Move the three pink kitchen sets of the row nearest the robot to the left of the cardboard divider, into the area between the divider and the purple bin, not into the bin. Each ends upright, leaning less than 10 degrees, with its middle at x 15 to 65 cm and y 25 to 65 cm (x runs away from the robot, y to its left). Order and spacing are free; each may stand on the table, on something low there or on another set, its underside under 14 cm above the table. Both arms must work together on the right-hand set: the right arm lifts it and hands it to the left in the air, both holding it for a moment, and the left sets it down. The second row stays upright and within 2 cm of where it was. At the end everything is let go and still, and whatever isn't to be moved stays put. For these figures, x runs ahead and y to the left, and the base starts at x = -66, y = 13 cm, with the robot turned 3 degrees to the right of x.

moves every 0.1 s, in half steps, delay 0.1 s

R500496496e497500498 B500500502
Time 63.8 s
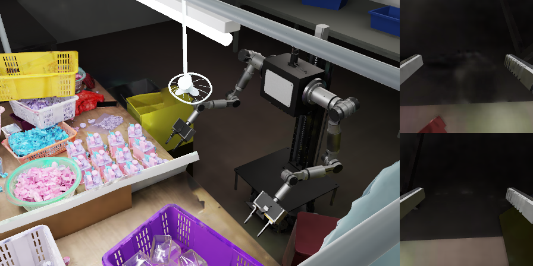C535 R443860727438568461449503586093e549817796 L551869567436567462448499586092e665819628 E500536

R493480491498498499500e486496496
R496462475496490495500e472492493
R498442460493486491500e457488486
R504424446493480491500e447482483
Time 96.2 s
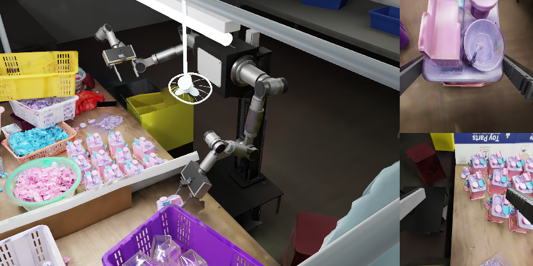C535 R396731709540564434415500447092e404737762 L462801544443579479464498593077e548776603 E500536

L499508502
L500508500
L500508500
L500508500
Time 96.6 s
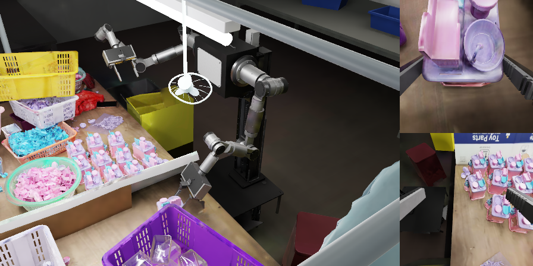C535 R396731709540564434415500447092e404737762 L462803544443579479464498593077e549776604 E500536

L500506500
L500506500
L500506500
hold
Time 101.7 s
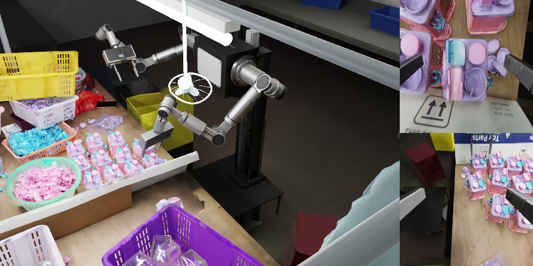C535 R396731709540564434415500448092e404737762 L428787620473591532576499566091e509752599 E500536

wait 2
L499532502e512514503
L501596503e534538506
L508612502500502500500e540542507
L509558501e523522504
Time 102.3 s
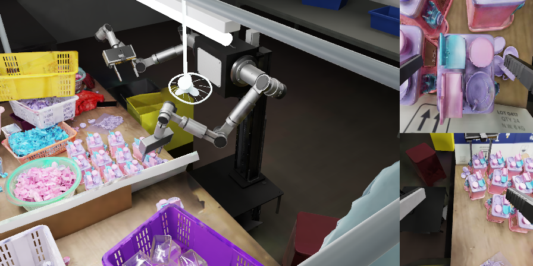C535 R396731709540564434415500448092e404737762 L428799621473591533576499565091e512755600 E500536

L502512501
hold
hold
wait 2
L500500500500500500460
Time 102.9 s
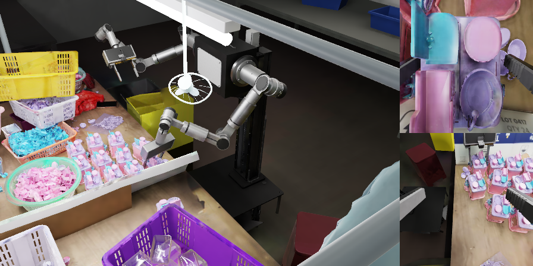C535 R396731709540564434415500448092e404737762 L429804621474591533576499565091e514758600 E500536

L500500500500500500460
L500498500500500500460
L500498500500500500460
L500500500500500500460
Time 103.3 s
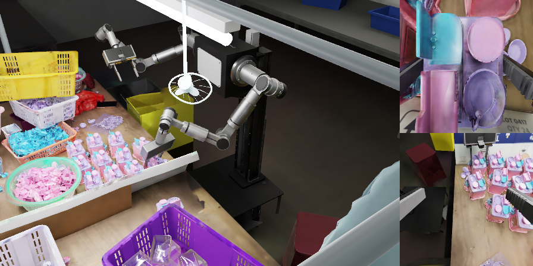C535 R396731709540564434415500448092e404737762 L429804621474591533576499565077e514757600 E500536

L500500500500500500460
L500488500
L500476500
L500470500
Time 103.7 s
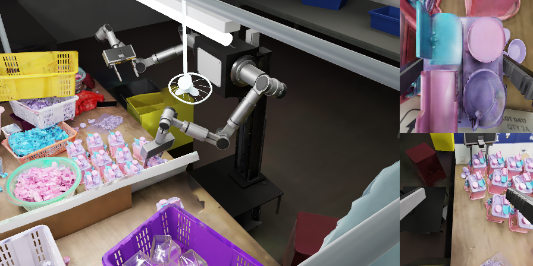C535 R396731709540564434415500448092e404737762 L429802621474591532576499564077e514757600 E500536

L500470500
L500476500
L500478500
L500474500
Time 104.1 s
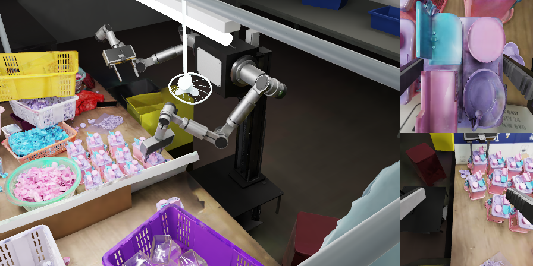C535 R396731709540564434415500448092e404737762 L429797621474591532577499564077e512755600 E500536

L497470501
L498470499
L500474500
L500488500
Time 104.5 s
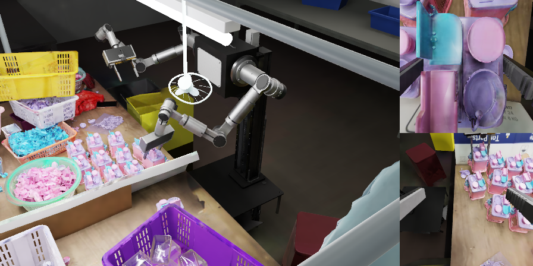C535 R396731709540564434415500448092e404737762 L429791621474591532577499564077e510753599 E500536

hold
hold
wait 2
L501476491502498501490e496490491
L509414468504498500490e483464466
